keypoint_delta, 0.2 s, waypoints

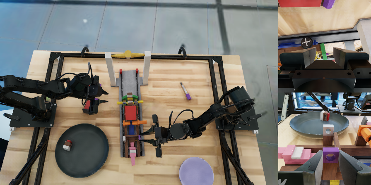R 32 942 190, -97 25 -6, -6 0 100, 20. L -146 958 392, 76 65 9, -3 -10 99, 36. Camera 1037, 2 92 40, 100 -2 0

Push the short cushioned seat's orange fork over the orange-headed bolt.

R499500500500500519502500479 L488501518491507514491510485
